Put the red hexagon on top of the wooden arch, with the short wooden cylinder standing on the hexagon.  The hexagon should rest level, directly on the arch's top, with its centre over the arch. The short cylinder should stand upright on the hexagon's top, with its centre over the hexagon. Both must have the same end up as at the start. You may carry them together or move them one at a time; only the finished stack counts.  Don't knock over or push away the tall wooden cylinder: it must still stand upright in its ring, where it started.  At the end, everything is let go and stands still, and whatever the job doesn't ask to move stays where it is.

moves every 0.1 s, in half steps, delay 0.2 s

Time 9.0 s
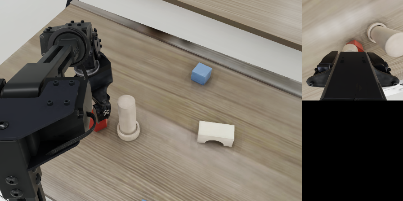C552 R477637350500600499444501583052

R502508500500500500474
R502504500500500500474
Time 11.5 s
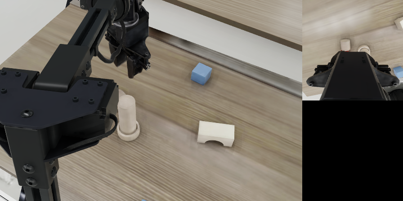C552 R493620358499600498430501572027

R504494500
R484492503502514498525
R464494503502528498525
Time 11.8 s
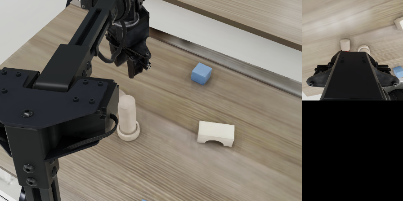C552 R493620358499600498430501572027

R448500500500534498514
R438506498500534498500
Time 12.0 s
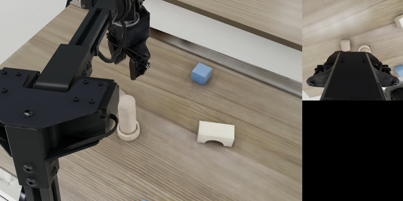C552 R493620358499600498436501577044

R441516488502534498500
R453520483502530498500
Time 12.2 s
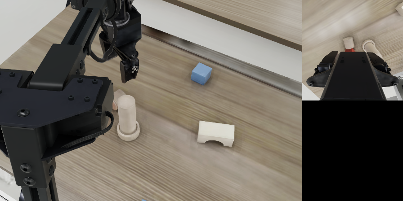C552 R486621358499600497451503587051

R471512486500518500500
R485514491502512498500
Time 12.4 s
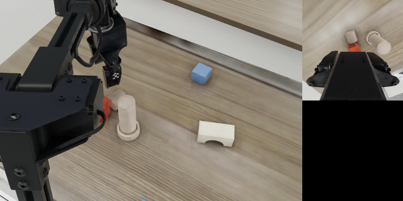C552 R482623357500600498459502591051

R493522489502514498500
R493522487500512500500
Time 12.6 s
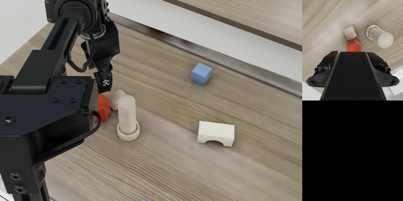C552 R480624356500600498464502593051

R495516492500510500500
R494510494502508498500
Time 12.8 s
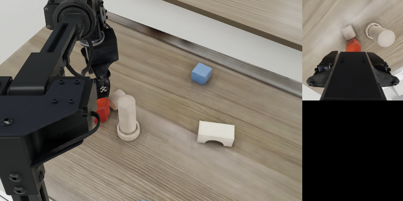C552 R480627355500600498469502595051

R494510496
R494512498
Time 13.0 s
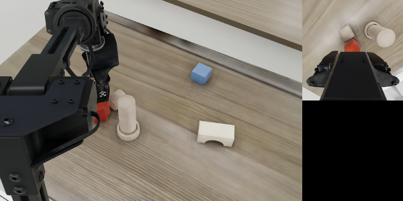C552 R480629354500600498472502596051

R496512500
R498514500
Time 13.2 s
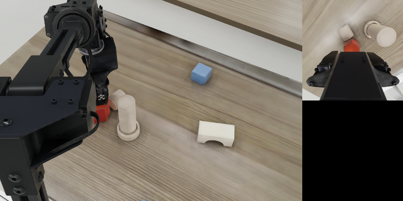C552 R479630354500600498473502596051

R498510500
R496504498
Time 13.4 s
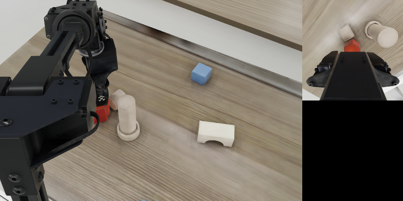C552 R479630354500600500473500596051

R496504498
hold
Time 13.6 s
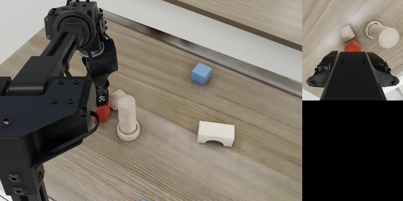C552 R479631354500600500473500596051

hold
R496500500
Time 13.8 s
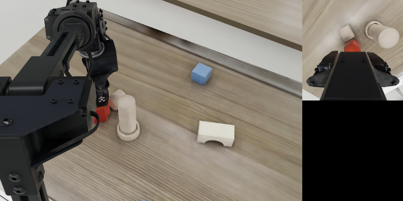C552 R479631354500600500473500596051

hold
hold
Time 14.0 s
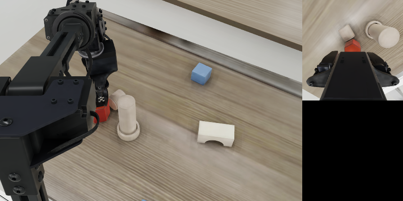C552 R479631354500600500473500596051

hold
R496514500
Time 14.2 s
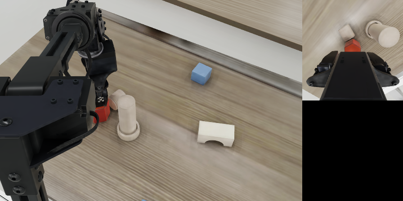C552 R479631354500600500473500596051

R492526497498498500500
R492520495
R496518498
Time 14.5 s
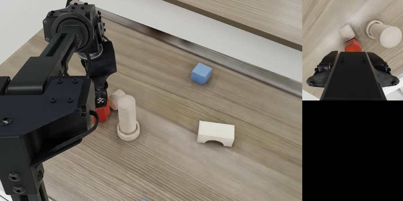C552 R479632354500600500473500596051

R498518500
R500520498
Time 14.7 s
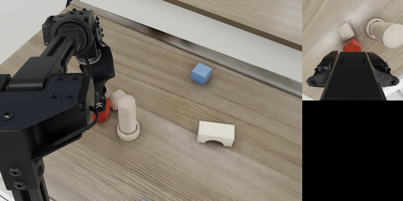C552 R478634354500600499472501596051

R500516498
R500508500
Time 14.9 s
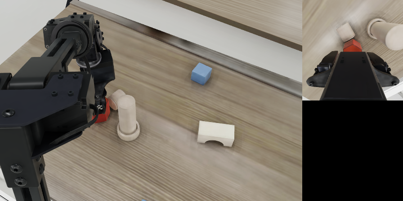C552 R478637354500600499472501596051

R500508500
R500514500
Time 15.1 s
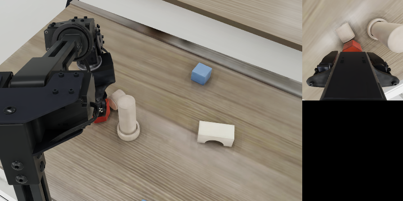C552 R478638354500600499472501596051

R500516500
R498512498
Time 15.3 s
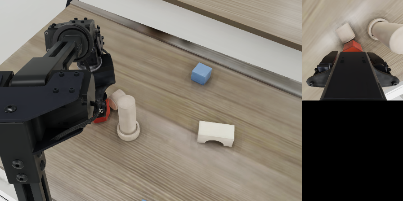C552 R478639354500600499472501596051

R498504498500500502475
R500500500500500502475
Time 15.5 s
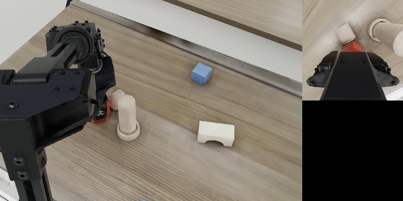C552 R478640354500600499472501596051

R500500500500500500486
R500500500500500500490
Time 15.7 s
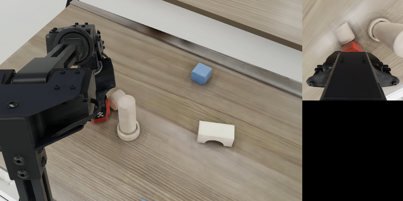C552 R478641354500600499472501596038

R500500500500500502490
R500498502500500500490
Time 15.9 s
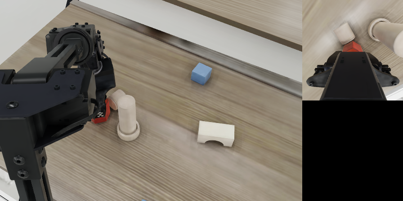C552 R478641354500600499472501596037

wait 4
R500478500
R500456500
R498436504502496500490
R497422510506492500490
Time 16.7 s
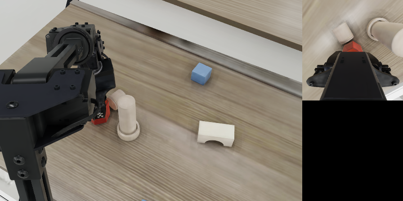C552 R478640353500600496472504596037

R511408517506486500490
R522398524504482500490
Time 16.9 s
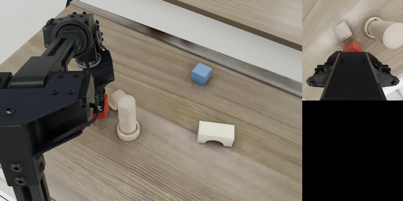C552 R478632353500600496471504596037

R544420523506486500490
R561446518504488500490
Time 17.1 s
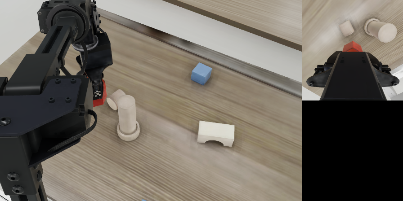C552 R478623355500600495463504593037

R569460511502494500490
R572472505504494500490
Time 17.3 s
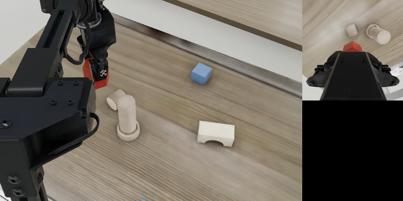C552 R481618357500600497458503591037

R577486495502492500490
R577492491500492500490
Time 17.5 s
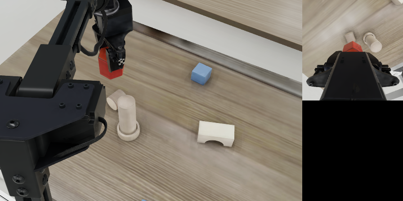C552 R488614358500600499455501589037

R575496485500492500490
R574500477502492500490
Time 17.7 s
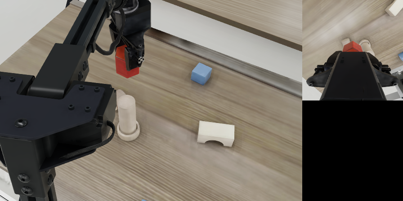C552 R495613357500600499451501587037

R572504473500494500490
R571508467500492500490
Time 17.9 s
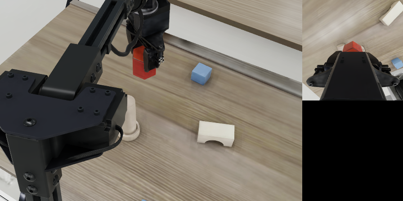C552 R503613355500600498446501584037

R567516465502490500490
R565516460502494498490
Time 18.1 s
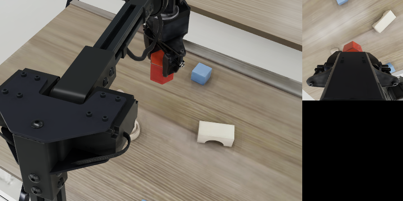C552 R508614353499600498444501583037

R563522460500494498490
R559524462500492500490
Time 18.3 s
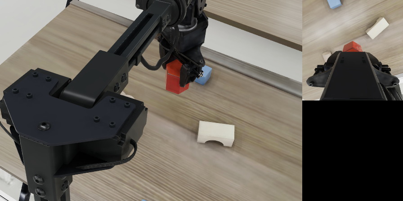C552 R515616350499600498440501580037

R555524464500492500490
R538516475
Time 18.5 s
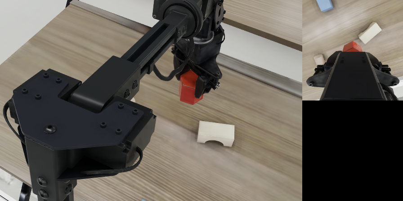C552 R520619346499600498437501578037

R525520484
R521526489
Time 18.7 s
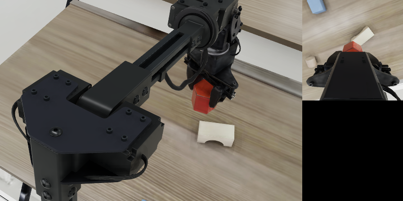C552 R525620343499600498435501576037

R519528489500498500490
R519524489
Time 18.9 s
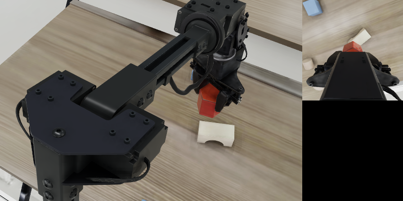C552 R527622343500600499435501576037

R517518489
R511514493
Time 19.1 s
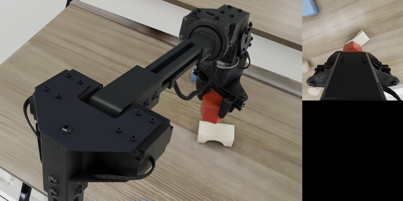C552 R529626342500600499434501576037

R508512495
R504514496
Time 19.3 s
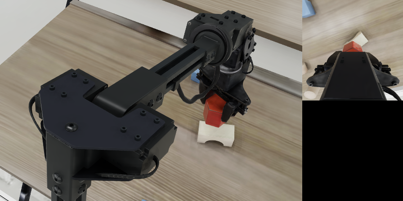C552 R530627341500600499435501576037

R502514496
R502514496
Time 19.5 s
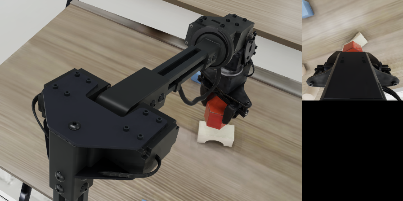C552 R530628341500600499435501576037

R502508496
R502504494
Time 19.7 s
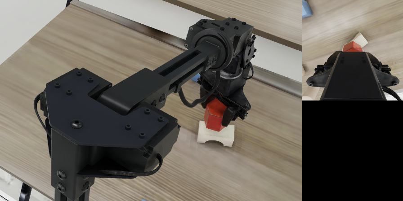C552 R530629341500600499435501576037

R504500496
R504500498
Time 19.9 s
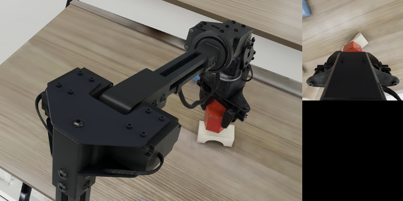C552 R530630341500600499435501576037

R504500496
R504498498
R504500498
hold
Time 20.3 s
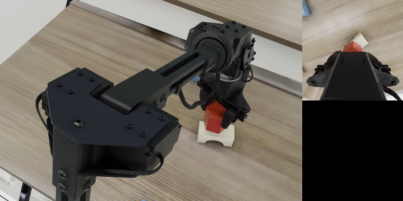C552 R530630341500600499435501576037

hold
hold
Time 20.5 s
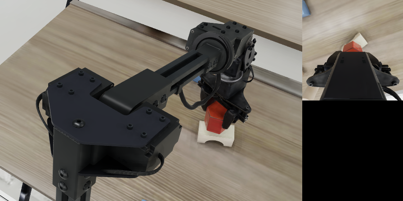C552 R530630341500600499435501576037

R502506498
R502512498
R502514496
R502516496
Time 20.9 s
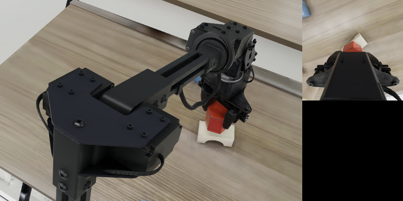C552 R530631341500600499434501576037

R500516500
R500514498
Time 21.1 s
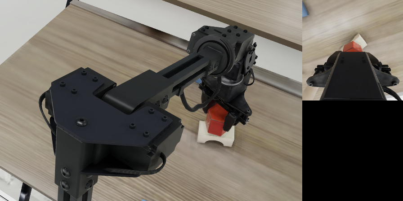C552 R531632341500600499435501576037

R498508498
hold
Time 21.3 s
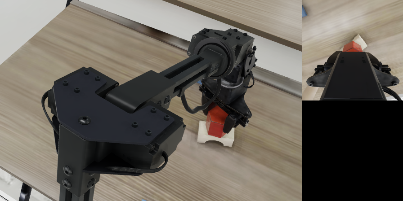C552 R531634341500600499435501576037

hold
R498504500
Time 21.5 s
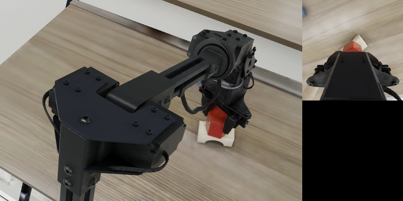C552 R531634341500600499435501576037

R500502500500500500516
R498502500500500500516
R498502500498500500511
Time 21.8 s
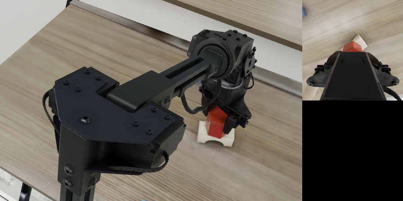C552 R531634341500600499435501576039

hold
hold
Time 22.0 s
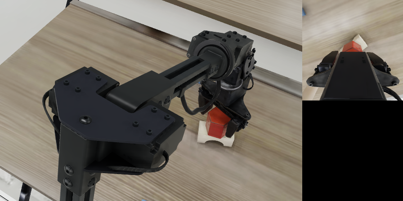C552 R531634340500600499435501576051

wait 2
R500476500
R500454500
R502436502
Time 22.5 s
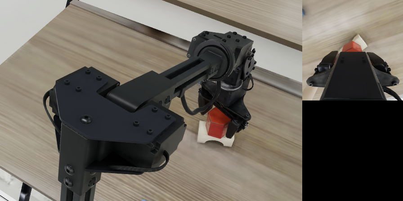C552 R531634340500600498434501576051

R504426504
R502452504
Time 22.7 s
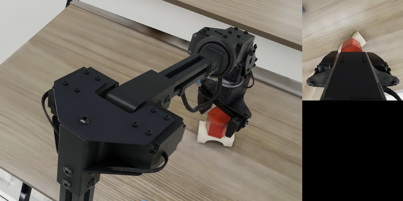C552 R530631340498600496434502575051

R502482504
R500494502
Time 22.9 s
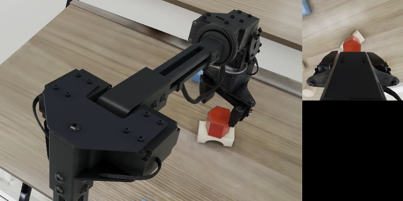C552 R530625340499600497434502575051

R500494500
R502494500
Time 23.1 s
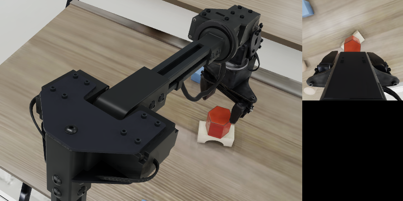C552 R531624340499600497434502575051

R500496500
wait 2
R483496513496498506500
R466494526491498511500
R451500537489498515500
R435506545485496519500
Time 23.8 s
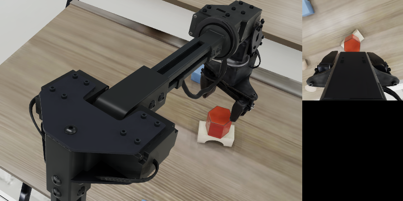C552 R530622340498600496434502575051

R439506544487496519500
R439504540487496519500
